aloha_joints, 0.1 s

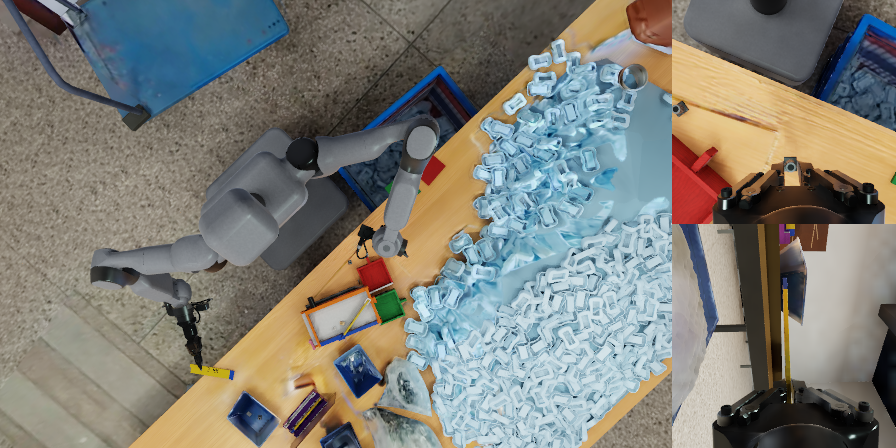R joints 54 -39 -144 96 -14 -16 61, 255 -610 6, 88 -47 0, 0 0 100, 5. L joints 125 36 -80 -119 -1 -7 65, 355 211 43, 0 0 -100, -41 91 0, 13. Camera 153 167 2011, 3 -2 -100, 69 72 1
[2.179, 0.622, -1.390, -2.085, -0.019, -0.114, 1.137, 0.15, 0.936, -0.676, -2.510, 1.676, -0.242, -0.286, 1.063, 0.06]

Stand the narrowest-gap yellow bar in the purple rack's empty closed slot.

[2.163, 0.735, -1.445, -2.070, -0.077, -0.079, 1.173, 0.00, 0.797, -0.649, -2.388, 1.775, -0.217, -0.315, 1.042, 0.00]
